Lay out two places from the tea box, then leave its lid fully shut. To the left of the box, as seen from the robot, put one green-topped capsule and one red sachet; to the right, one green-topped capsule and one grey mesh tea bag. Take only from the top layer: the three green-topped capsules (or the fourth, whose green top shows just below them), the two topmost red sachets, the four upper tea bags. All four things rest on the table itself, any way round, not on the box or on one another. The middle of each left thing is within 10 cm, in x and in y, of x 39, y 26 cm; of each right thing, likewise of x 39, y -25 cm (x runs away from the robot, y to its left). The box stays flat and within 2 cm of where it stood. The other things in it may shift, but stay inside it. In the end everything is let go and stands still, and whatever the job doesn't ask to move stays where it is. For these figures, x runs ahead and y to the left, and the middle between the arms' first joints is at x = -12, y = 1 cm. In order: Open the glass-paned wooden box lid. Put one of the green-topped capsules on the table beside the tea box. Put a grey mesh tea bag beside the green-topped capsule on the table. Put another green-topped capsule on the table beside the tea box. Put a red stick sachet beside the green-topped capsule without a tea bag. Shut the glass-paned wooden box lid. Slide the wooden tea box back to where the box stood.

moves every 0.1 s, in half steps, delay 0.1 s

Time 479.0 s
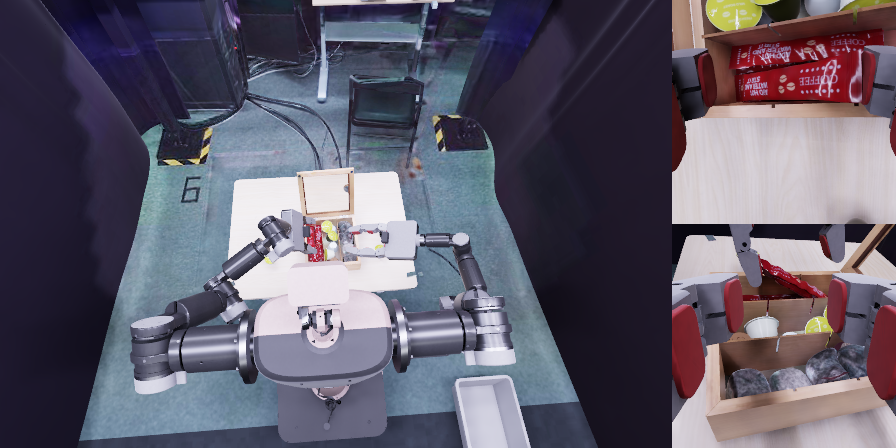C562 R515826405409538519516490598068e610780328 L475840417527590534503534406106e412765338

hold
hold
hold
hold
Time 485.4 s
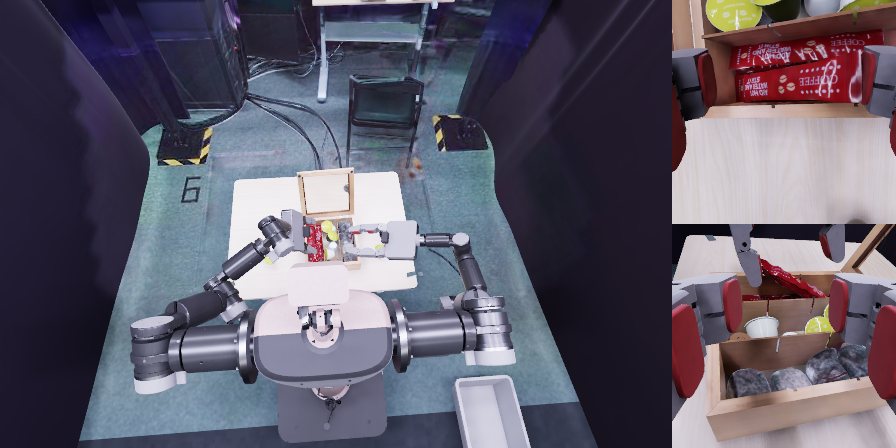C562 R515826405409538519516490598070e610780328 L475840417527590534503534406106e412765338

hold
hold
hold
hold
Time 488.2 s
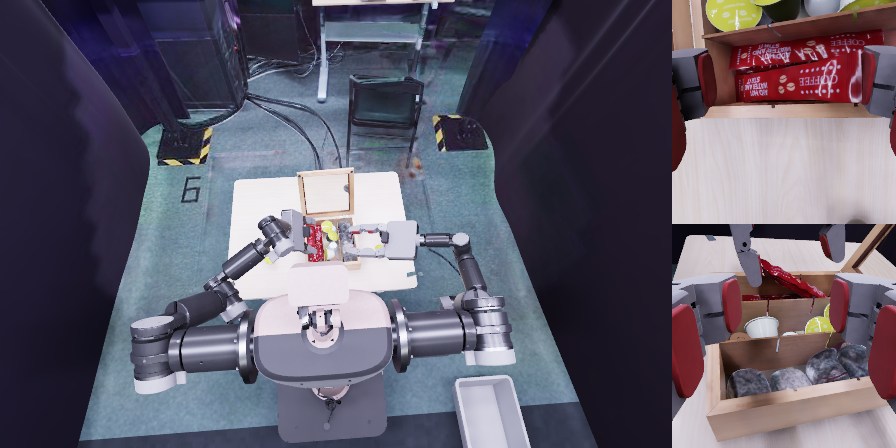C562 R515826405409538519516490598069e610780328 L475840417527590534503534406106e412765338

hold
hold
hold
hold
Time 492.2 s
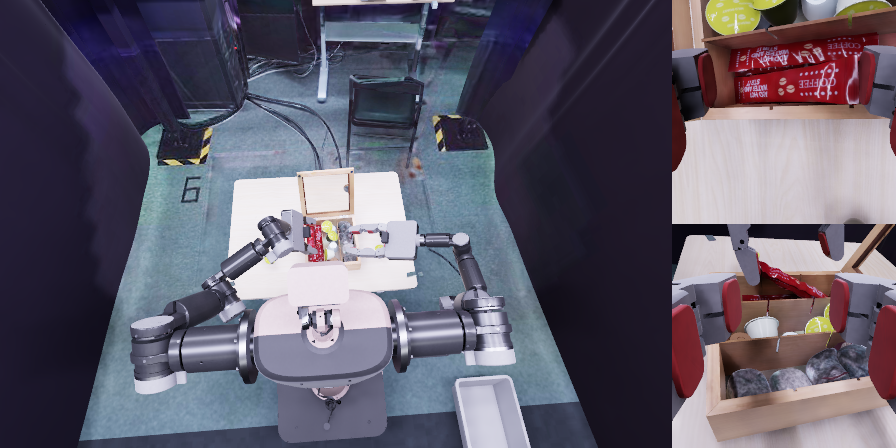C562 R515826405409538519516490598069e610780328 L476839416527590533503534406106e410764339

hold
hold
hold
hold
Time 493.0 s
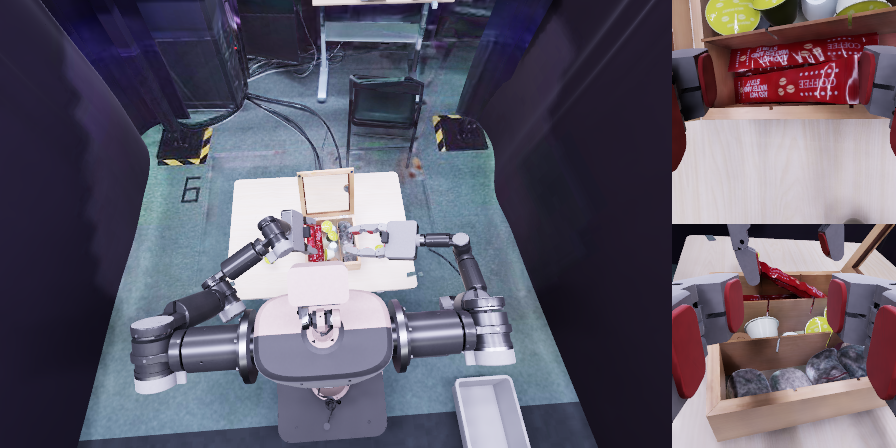C562 R515826405409538519516490598069e610780328 L476839416527590533503534406106e410764339

hold
hold
hold
hold
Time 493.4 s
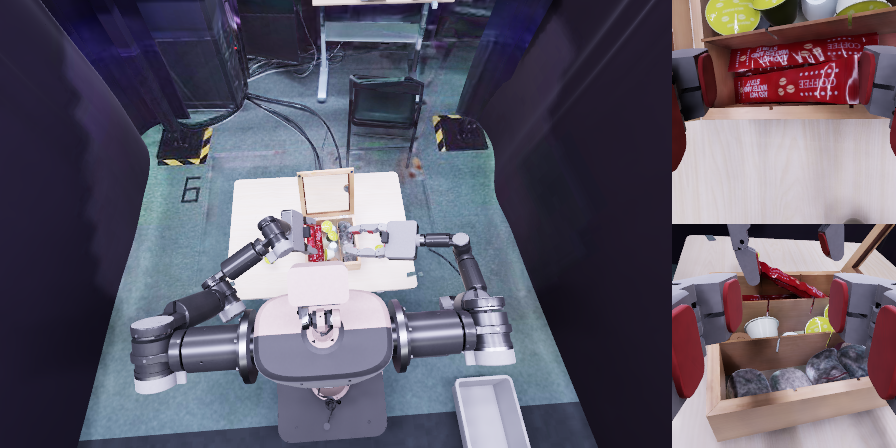C562 R515826405409538519516490598070e610780328 L476839416527590533503534406106e410764339

hold
hold
hold
hold
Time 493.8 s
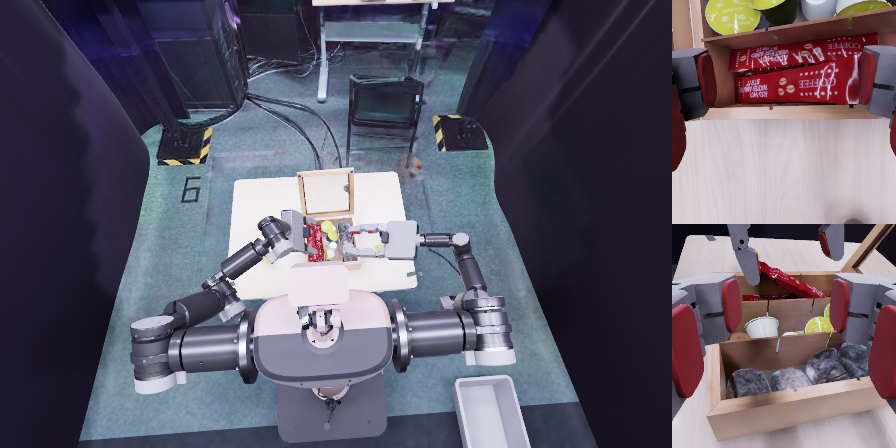C562 R515826405409538519516490598070e610780328 L476839416527590533503534406106e410764339

hold
hold
hold
hold
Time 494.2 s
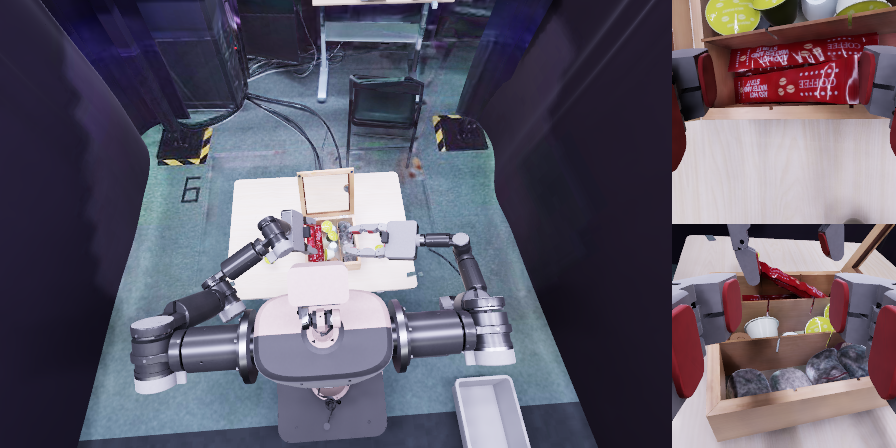C562 R515826405409538519516490598069e610780328 L476839416527590533503534406106e410764339

hold
hold
hold
hold
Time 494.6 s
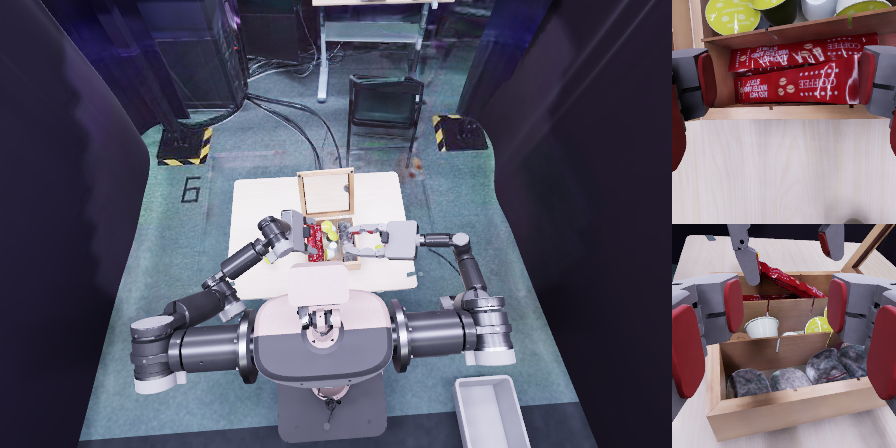C562 R515826405409538519516490598068e610780328 L476839416527590533503534406106e410764339

hold
hold
hold
hold
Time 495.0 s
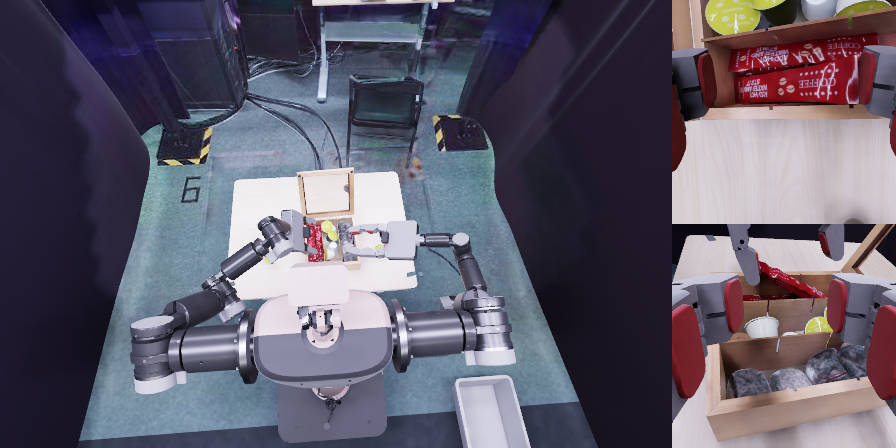C562 R515826405409538519516490598069e610780328 L476839416527590533503534406106e410764339

hold
hold
hold
hold
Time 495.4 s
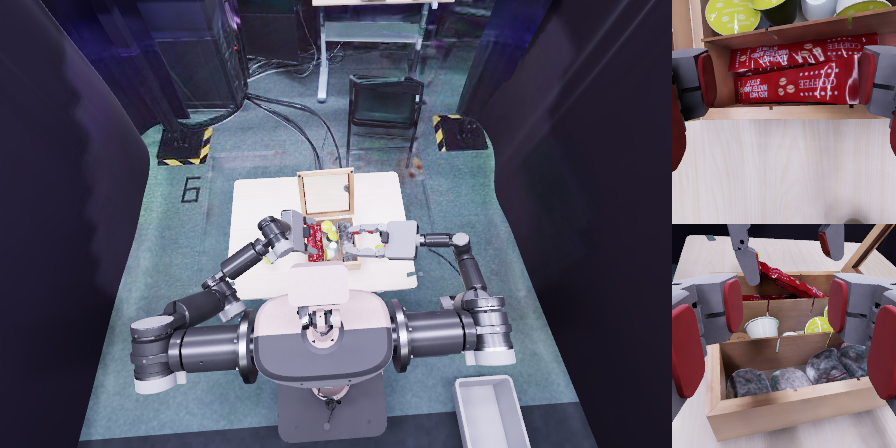C562 R515826405409538519516490598071e610780328 L476839416527590533503534406106e410764339

hold
hold
hold
hold
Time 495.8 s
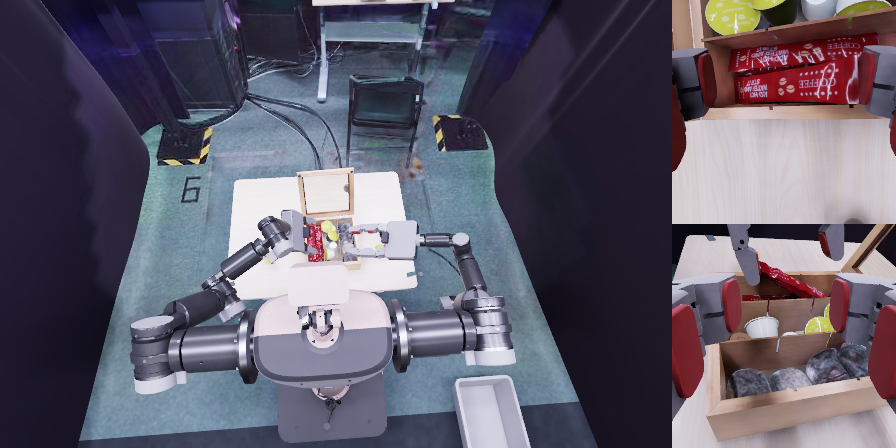C562 R515826405409538519516490598071e610780328 L476839416527590533503534406106e410764339

hold
hold
hold
hold
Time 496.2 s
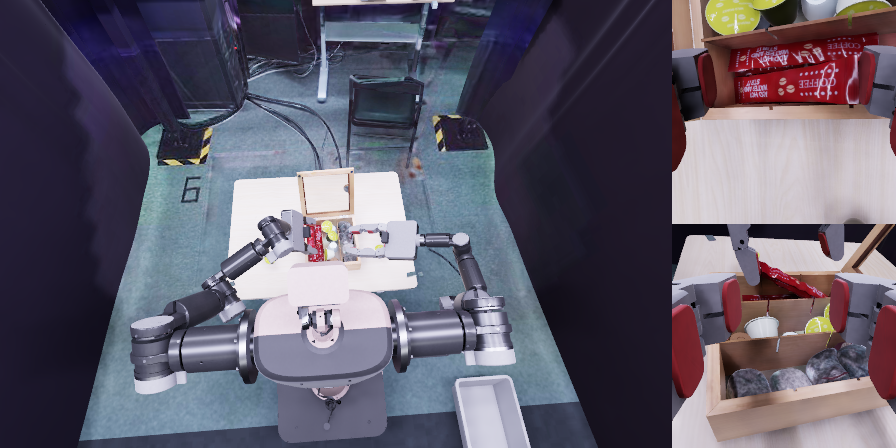C562 R515826405409538519516490598069e610780328 L476839416527590533503534406106e410764339

hold
hold
hold
hold
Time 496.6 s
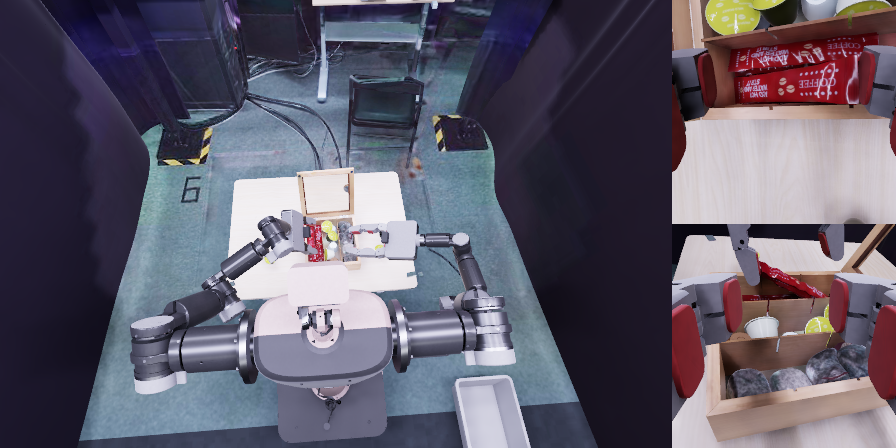C562 R515826405409538519516490598068e610780328 L476839416527590533503534406106e410764339

hold
hold
hold
hold
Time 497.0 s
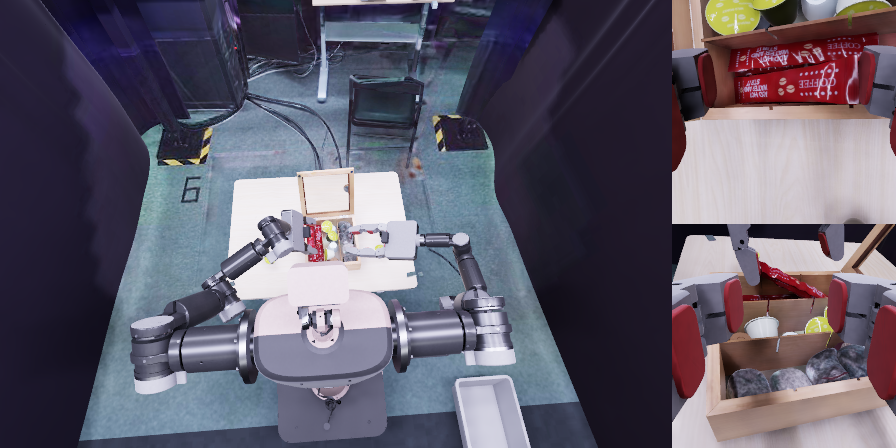C562 R515826405409538519516490598068e610780328 L476839416527590533503534406106e410764339

hold
hold
hold
hold
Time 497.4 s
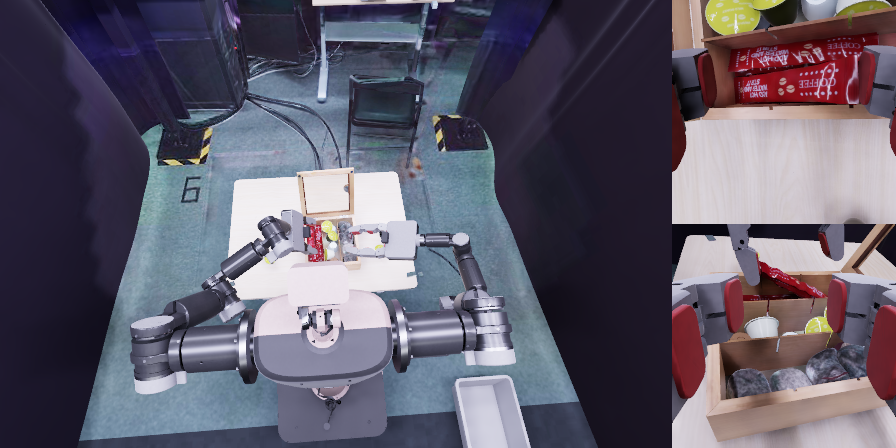C562 R515826405409538519516490598069e610780328 L476839416527590533503534406106e410764339

hold
hold
hold
hold
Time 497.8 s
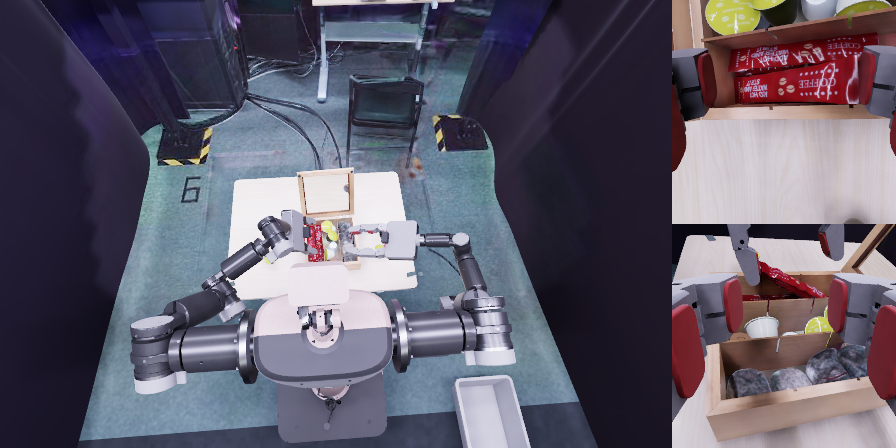C562 R515826405409538519516490598070e610780328 L476839416527590533503534406106e410764339

hold
hold
hold
hold
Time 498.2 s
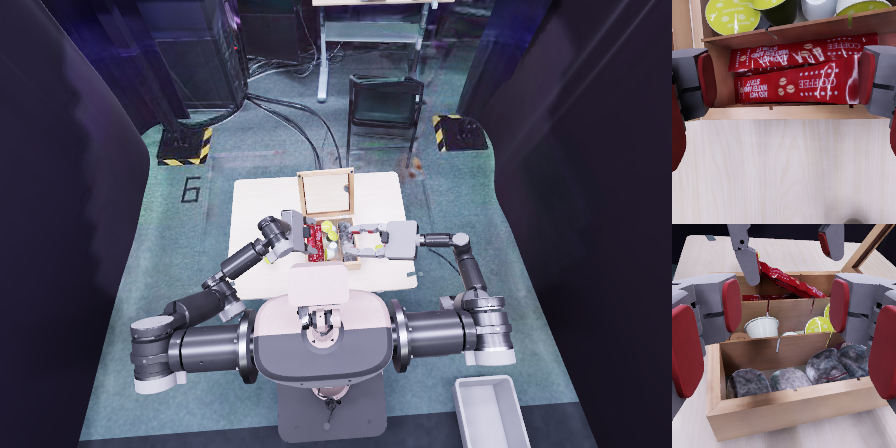C562 R515826405409538519516490598070e610780328 L476839416527590533503534406106e410764339

hold
hold
hold
L500500498
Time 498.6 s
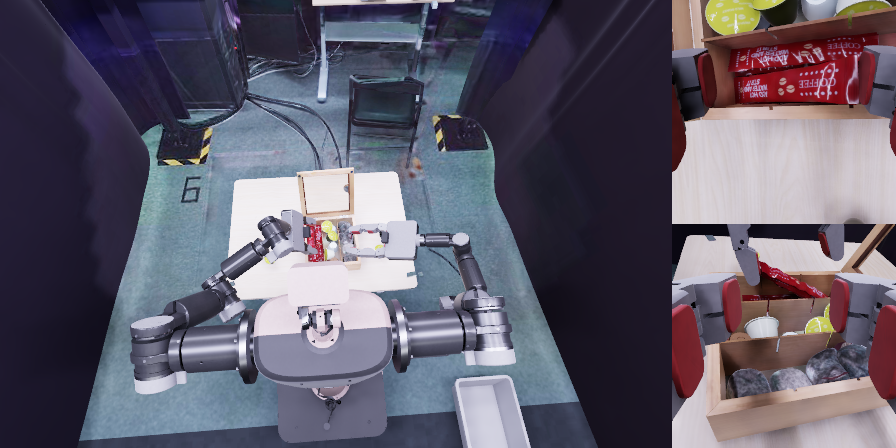C562 R515826405409538519516490598070e610780328 L476839416527590533503534406106e410764339

hold
hold
hold
hold
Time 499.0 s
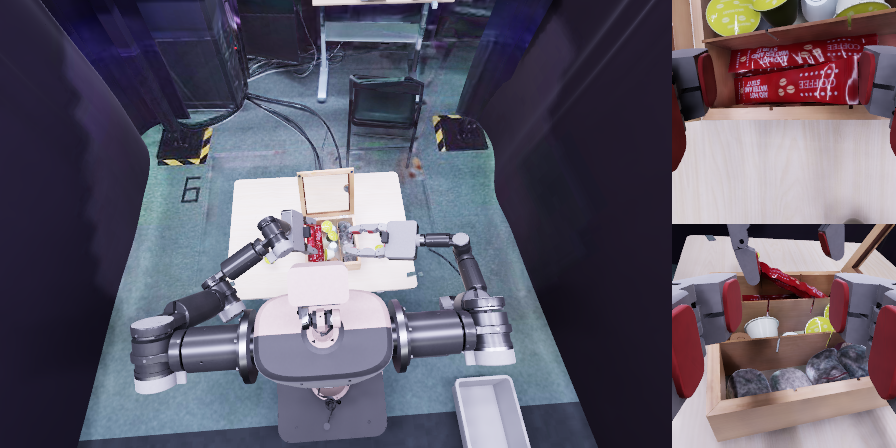C562 R515826405409538519516490598069e610780328 L476839416527590534503534406106e410764339

hold
hold
hold
hold
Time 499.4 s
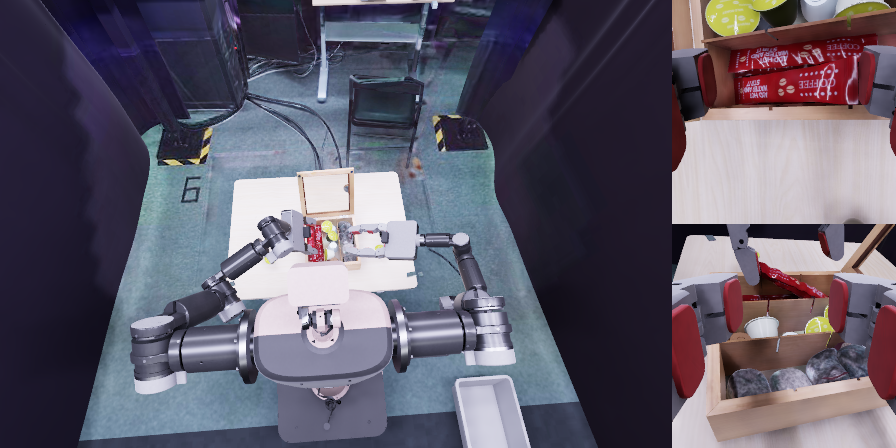C562 R515826405409538519516490598067e610780328 L476839416527590533503534406106e410764339

hold
hold
hold
hold
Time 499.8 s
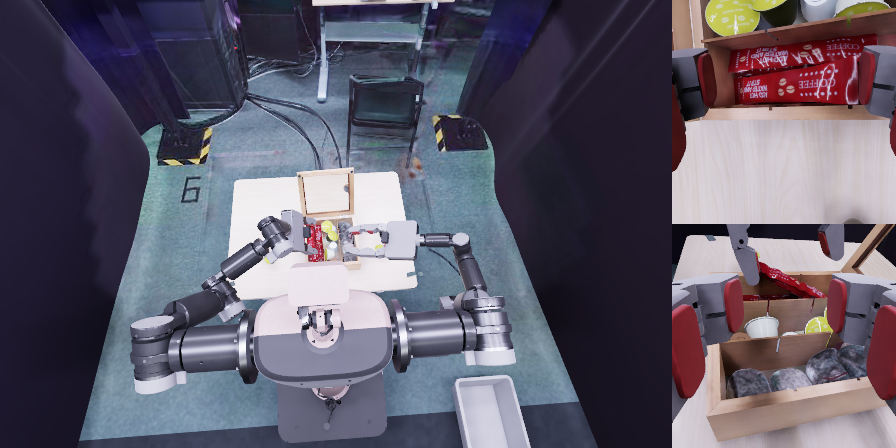C562 R515826405409538519516490598068e610780328 L476839416527590533503534406106e410764339

hold
hold
hold
hold
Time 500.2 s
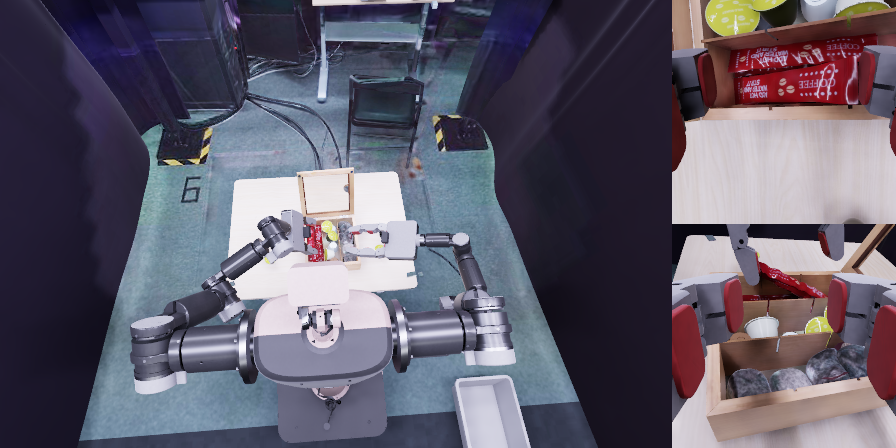C562 R515826405409538519516490598069e610780328 L476839416527590533503534406106e410764339

hold
hold
hold
hold
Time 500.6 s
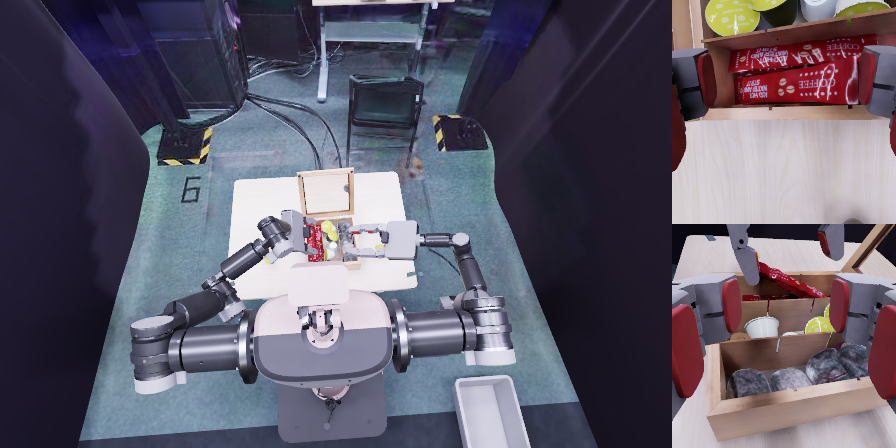C562 R515826405409538519516490598070e610780328 L476839416527590533503534406106e410764339

hold
hold
hold
hold
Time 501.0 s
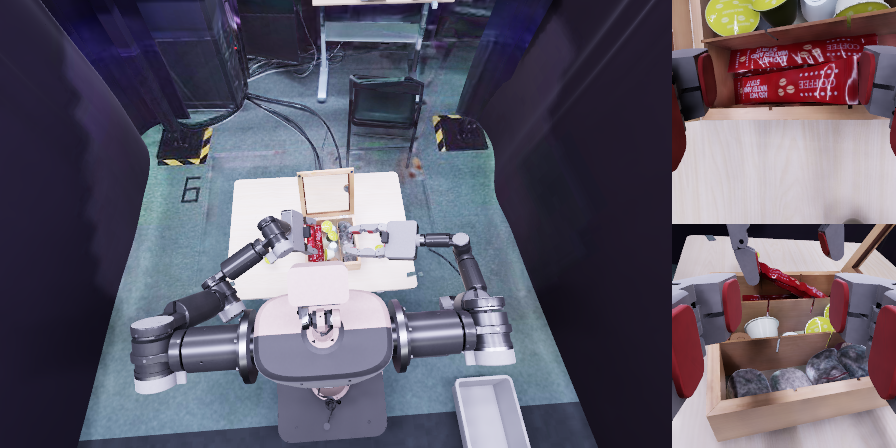C562 R515826405409538519516490598069e610780328 L476839416527590533503534406106e410764338

hold
hold
hold
hold
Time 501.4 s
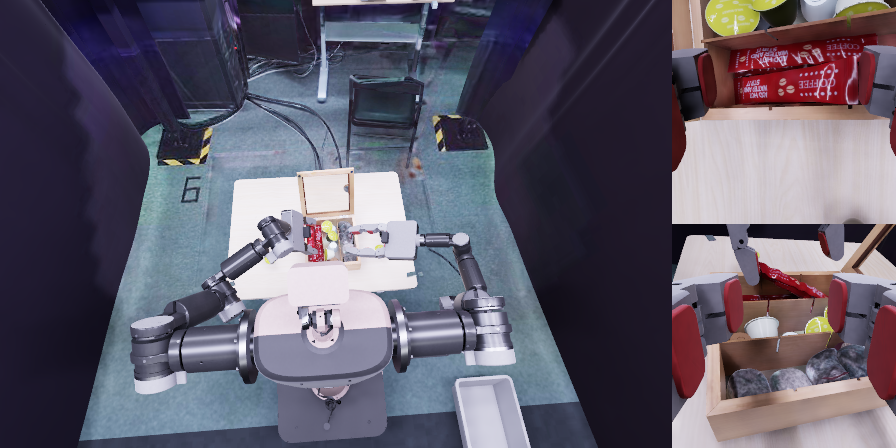C562 R515826405409538519516490598068e610780328 L476839416527590533503534406106e410764338

hold
hold
hold
hold
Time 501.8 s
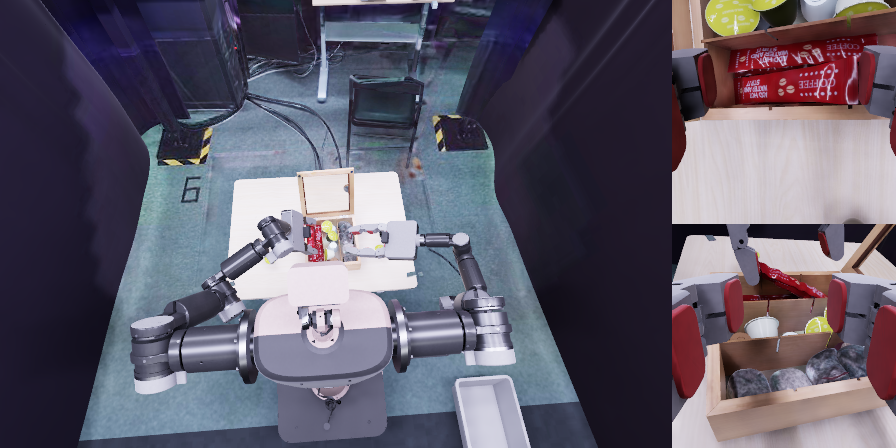C562 R515826405409538519516490598069e610780328 L476839416527590533503534406106e410764338

hold
hold
hold
hold
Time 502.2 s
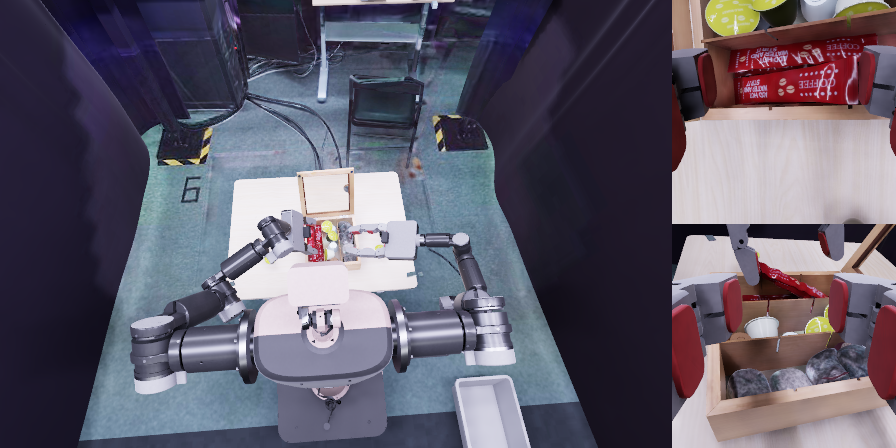C562 R515826405409538519516490598070e610780328 L476839416527590533503534406106e410764338

hold
hold
hold
hold
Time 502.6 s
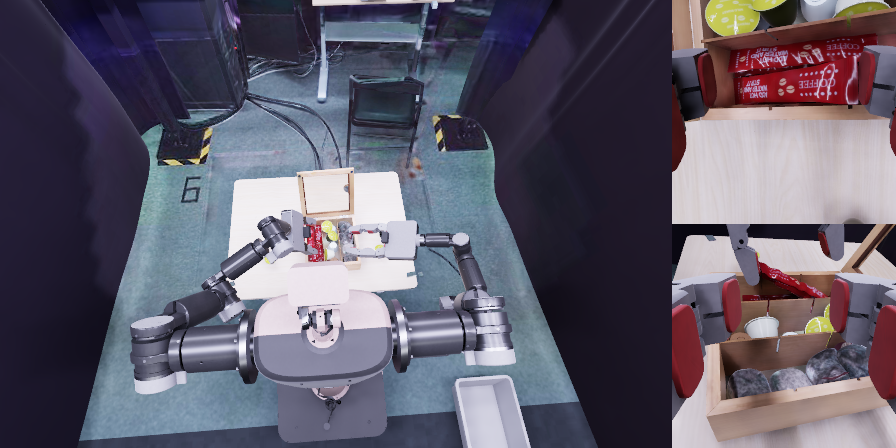C562 R515826405409538519516490598070e610780328 L476839416527590533503534406106e410764338

hold
hold
hold
hold
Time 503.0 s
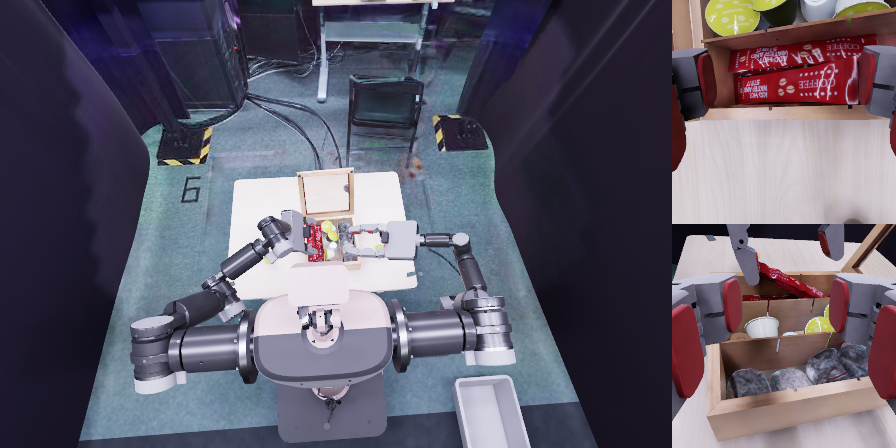C562 R515826405409538519516490598069e610780328 L476839416527590533503534406106e410764338

hold
hold
hold
hold
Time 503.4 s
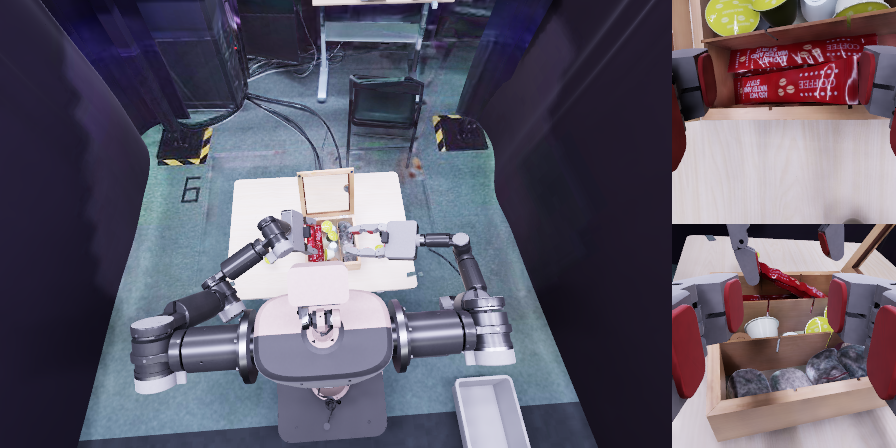C562 R515826405409538519516490598068e610780328 L476839416527590533503534406106e410764338

hold
hold
hold
hold
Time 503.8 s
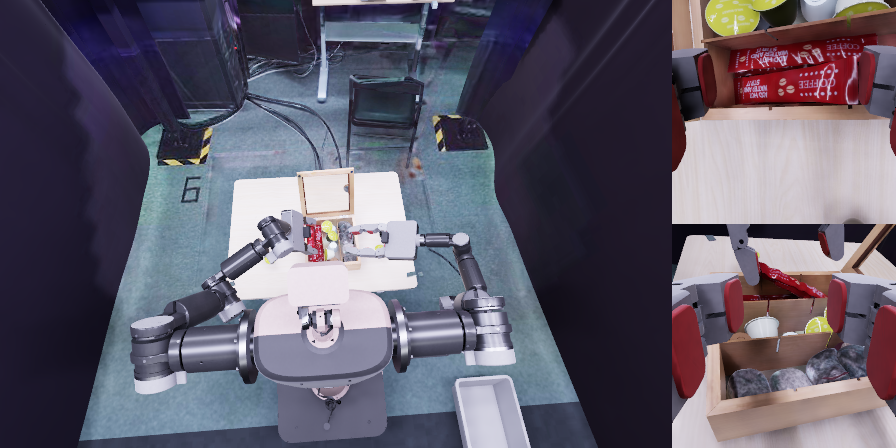C562 R515826405409538519516490598069e610780328 L476839416527590533503534406106e410764338

hold
hold
hold
hold
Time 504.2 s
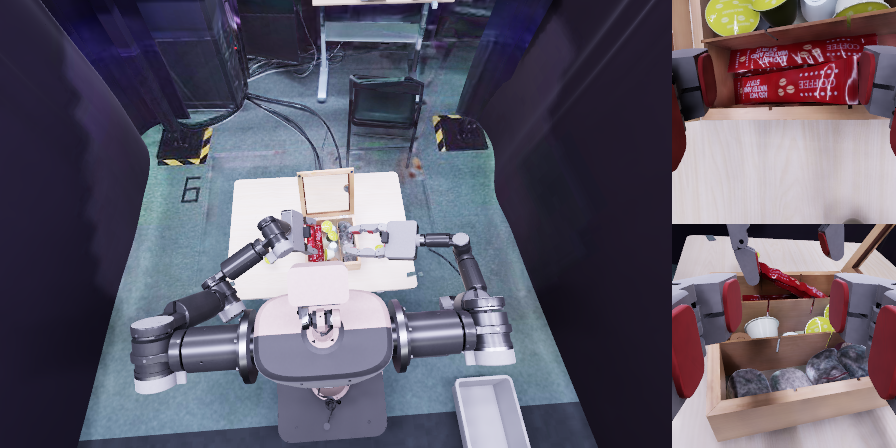C562 R515826405409538519516490598070e610780328 L476839416527590533503534406106e410764338

hold
hold
hold
hold
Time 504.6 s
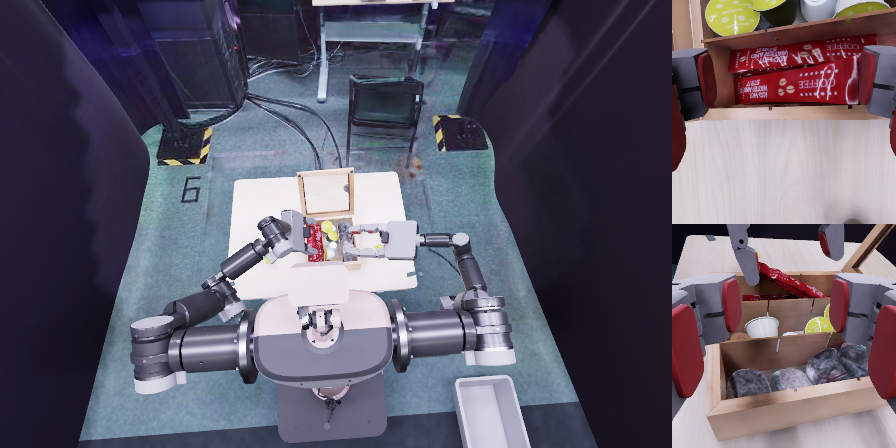C562 R515826405409538519516490598069e610780328 L476839416527590533503534406106e410764338

hold
hold
hold
hold
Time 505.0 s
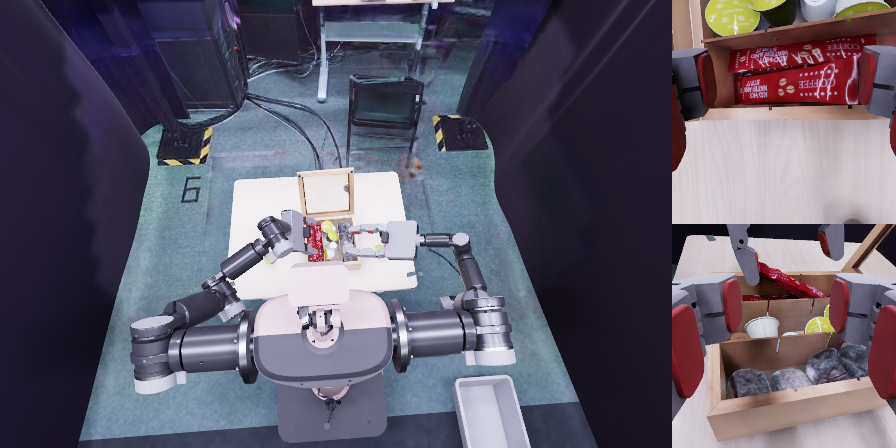C562 R515826405409538519516490598069e610780328 L476839416527590533503534406106e410764338

hold
hold
hold
hold
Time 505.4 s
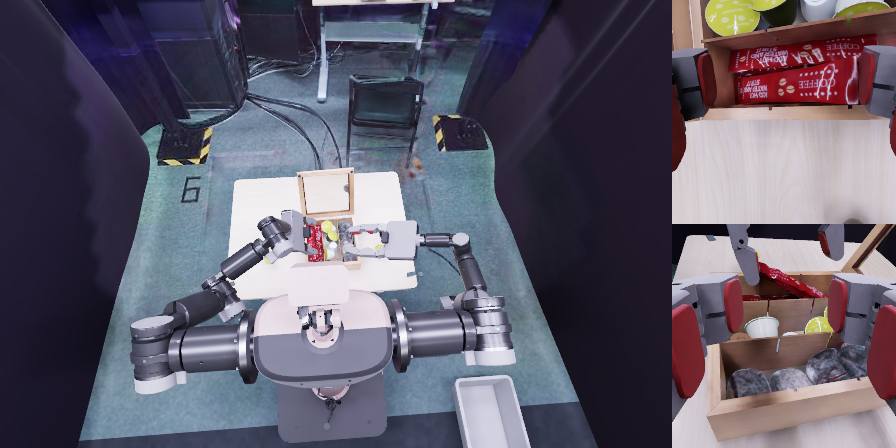C562 R515826405409538519516490598068e610780328 L476839416527590533503534406106e410764338

hold
hold
L500498500
hold
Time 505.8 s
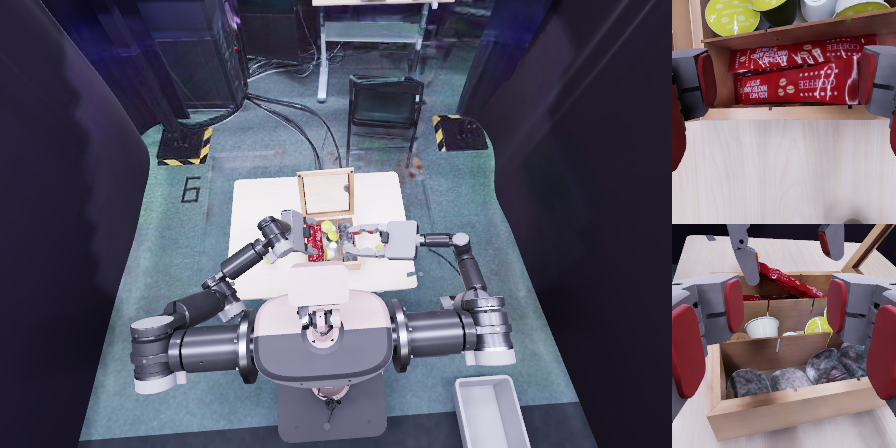C562 R515826405409538519516490598069e610780328 L476839416527590533503534406106e410764338

L500498498
hold
hold
hold
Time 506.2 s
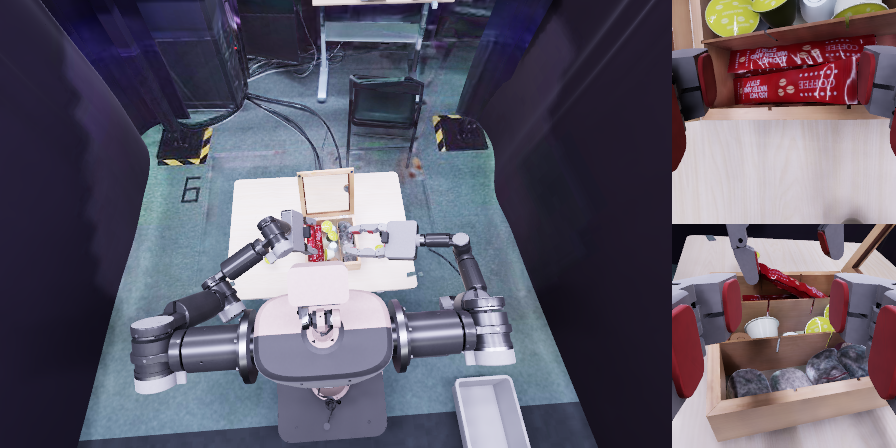C562 R515826405409538519516490598070e610780328 L476839416527590533503534406106e410764338

hold
hold
hold
hold
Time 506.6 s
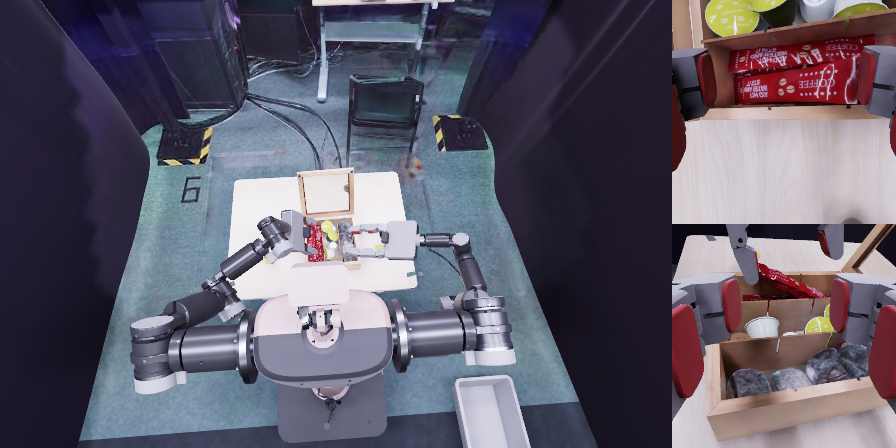C562 R515826405409538519516490598070e610780328 L476839416527590533503534406106e410764338

hold
hold
hold
hold
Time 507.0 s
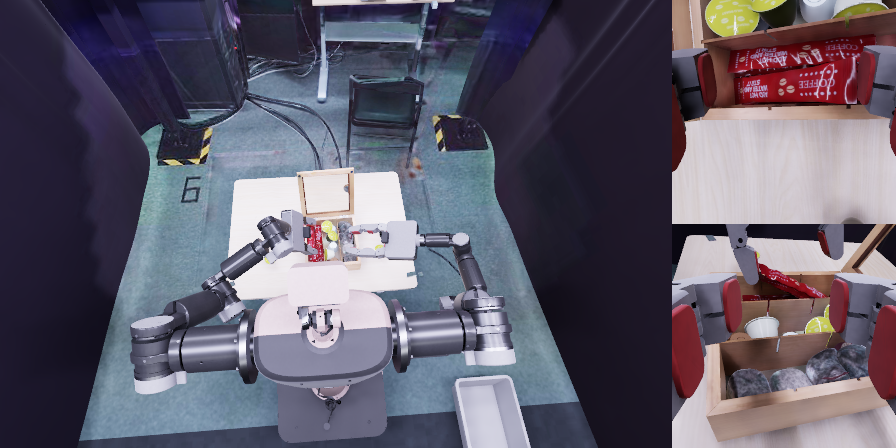C562 R515826405409538519516490598069e610780328 L476838416527590533503534406106e410764338

hold
hold
hold
hold
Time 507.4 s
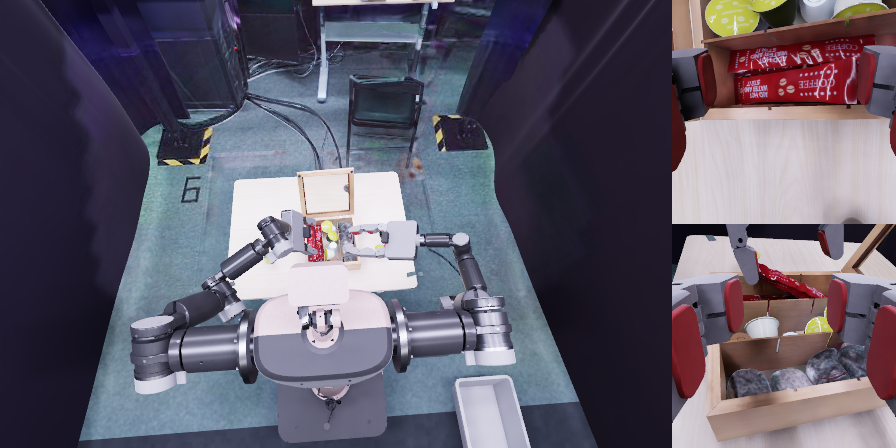C562 R515826405409538519516490598069e610780328 L476838416527590533503534406106e410764338

hold
hold
hold
hold
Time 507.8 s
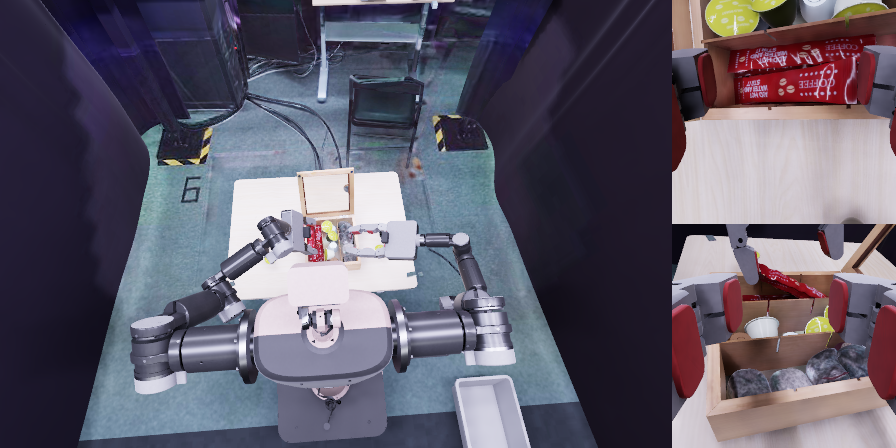C562 R515826405409538519516490598071e610780328 L476839416527590533503534406106e410764338

hold
hold
hold
hold
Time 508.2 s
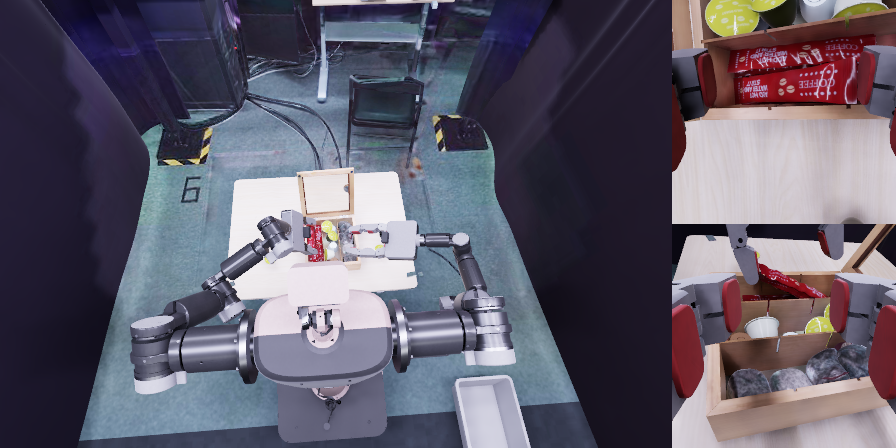C562 R515826405409538519516490598070e610780328 L476839416527590533503534406106e410764338

hold
hold
hold
hold
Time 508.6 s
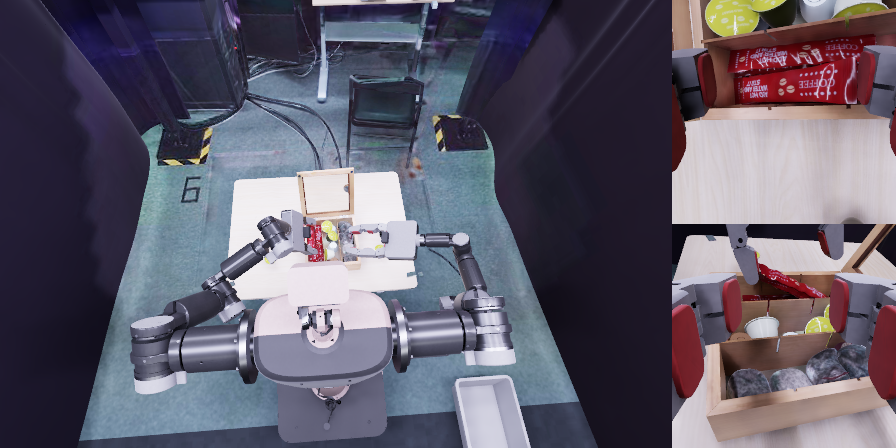C562 R515826405409538518516490598067e610780328 L476839416527590533503534406106e410764338

hold
hold
hold
hold
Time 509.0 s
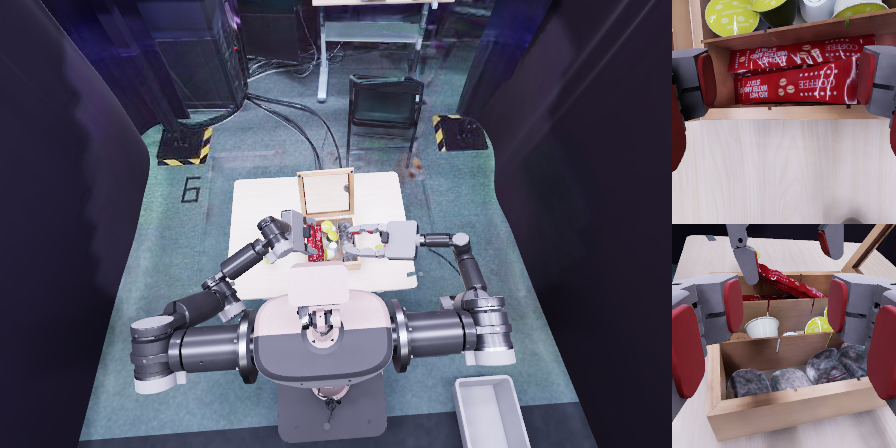C562 R515826405409538518516490598068e610780328 L476839416527590533503534406106e410764338

hold
hold
hold
hold
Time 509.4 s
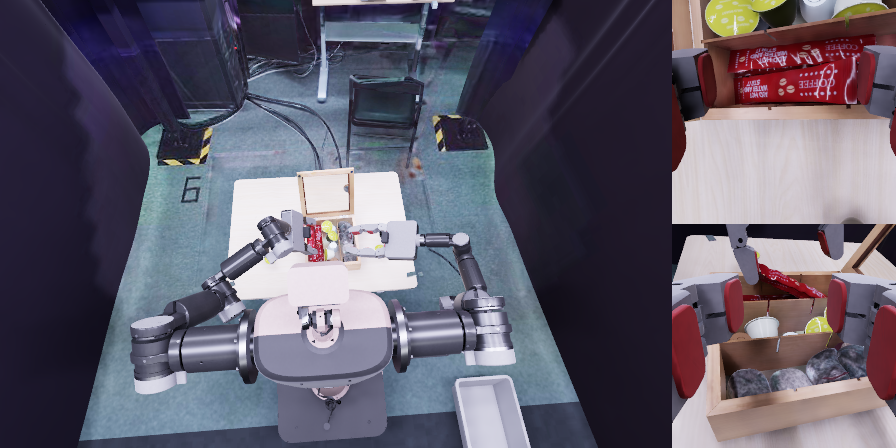C562 R515826405409538518516490598069e610780328 L476839416527590533503534406106e410764338

hold
hold
hold
hold
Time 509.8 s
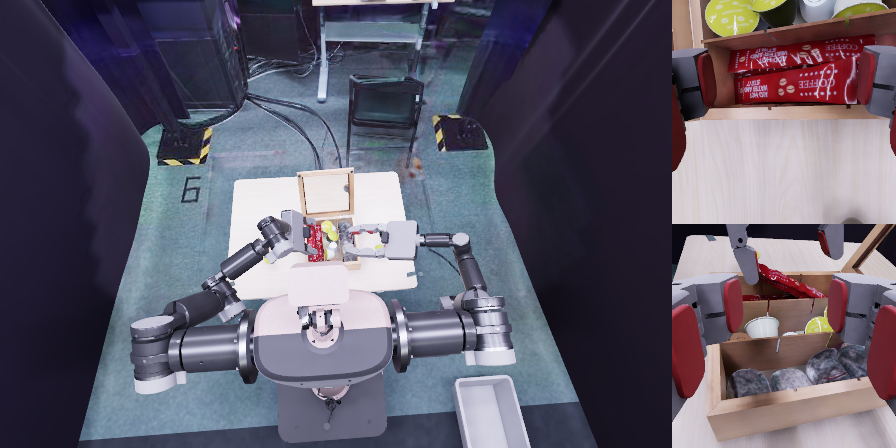C562 R515826405409538518516490598071e610780328 L476839416527590533503534406106e410764338

hold
hold
hold
hold
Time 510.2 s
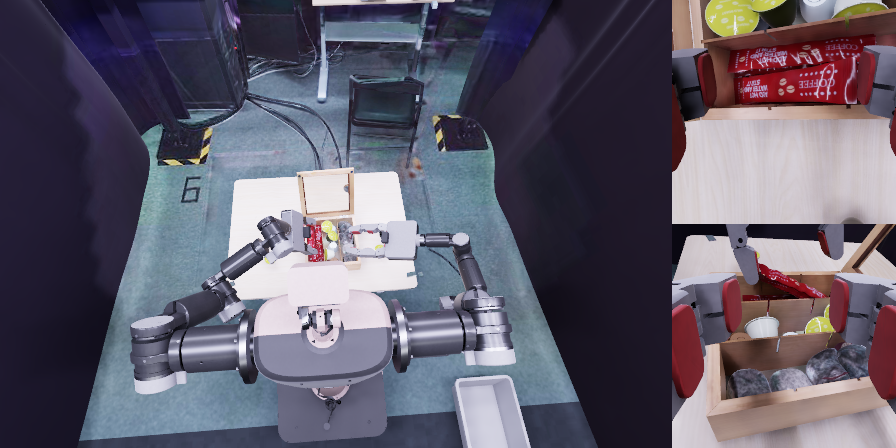C562 R515826405409538518516490598070e610780328 L476839416527590533503534406106e410764338

hold
hold
hold
hold
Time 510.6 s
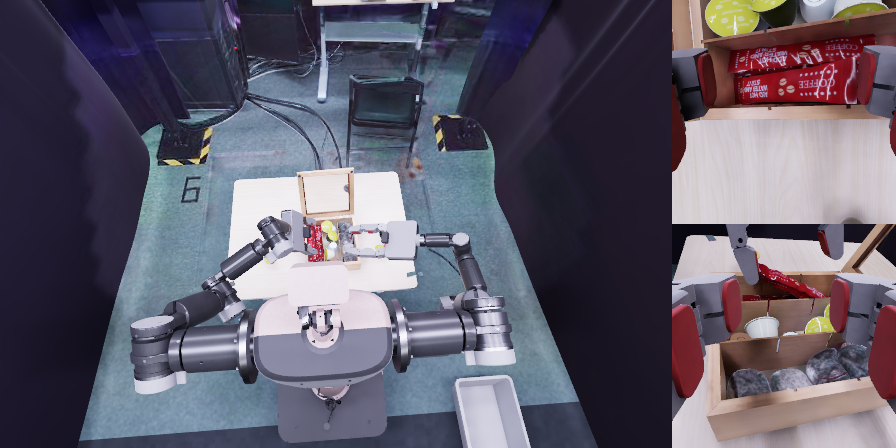C562 R515826405409538518516490598070e610780328 L476839415527590533503534406106e410764338

hold
hold
hold
hold
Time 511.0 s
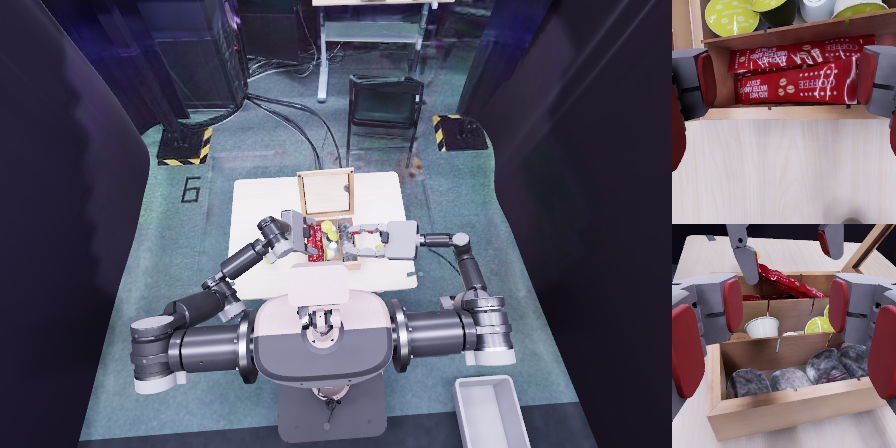C562 R515826405409538518516490598068e610780328 L476839415527590533503534406106e410764338

hold
hold
hold
hold
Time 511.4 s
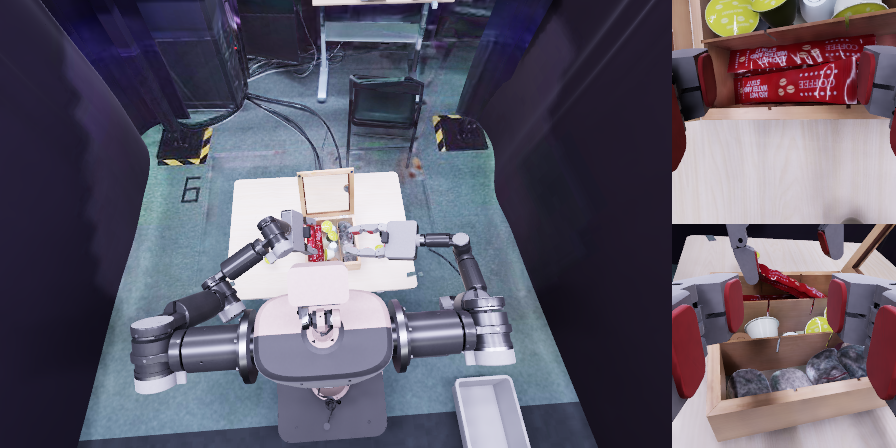C562 R515826405409538518516490598069e610780328 L476839415527590533503534406106e410764338

hold
hold
hold
hold
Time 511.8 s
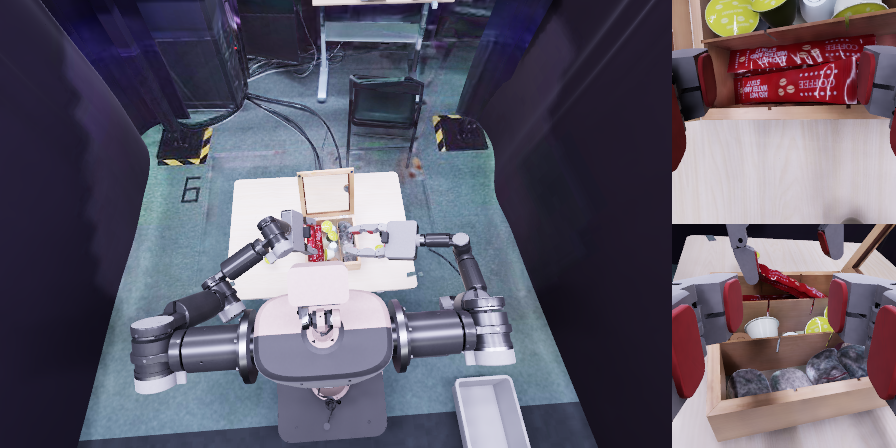C562 R515826405409538518516490598069e610780328 L476839415527590533503534406106e410764338

hold
hold
hold
hold
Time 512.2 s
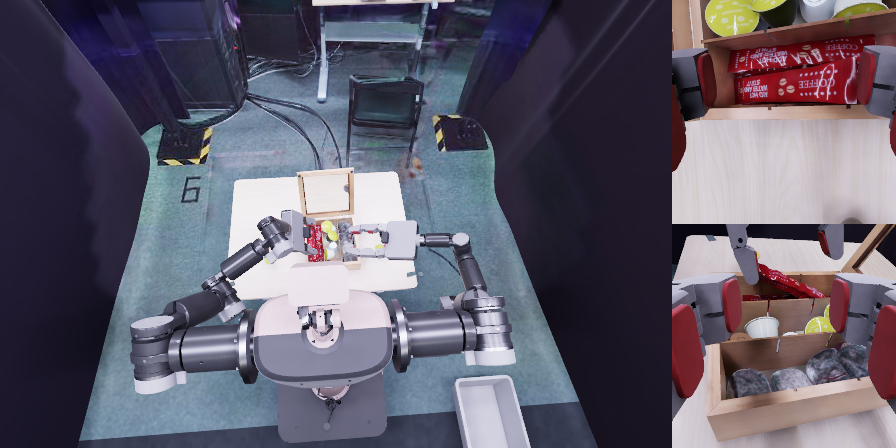C562 R515826405409538518516490598070e610780328 L476839415527590533503534406106e410764338

hold
hold
hold
hold
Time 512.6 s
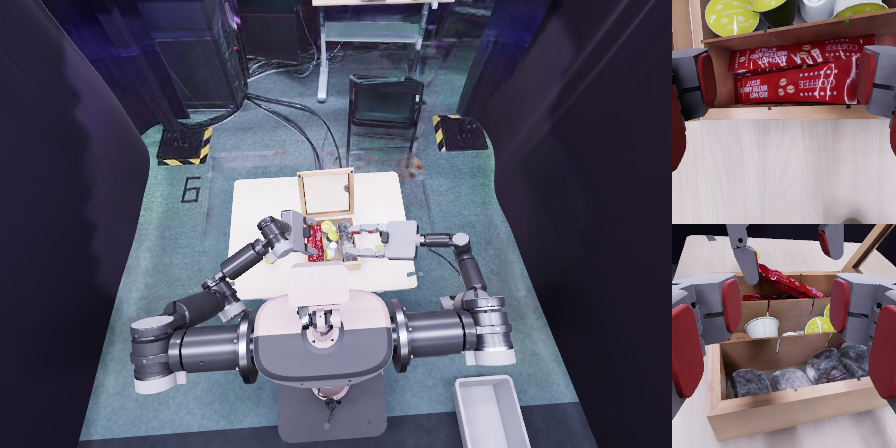C562 R515826405409538518516490598070e610780328 L476839415527590533503534406106e410764338

hold
hold
hold
hold
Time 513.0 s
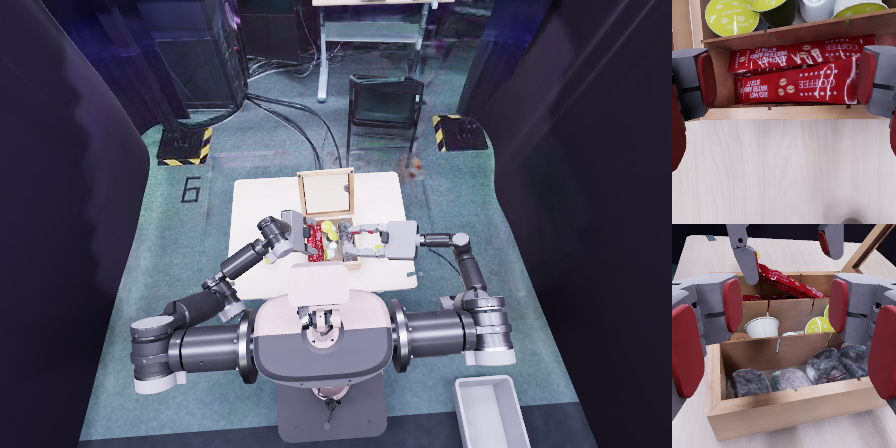C562 R515826405409538518516490598068e610780328 L476839415527590533503534406106e410764338

hold
hold
hold
hold
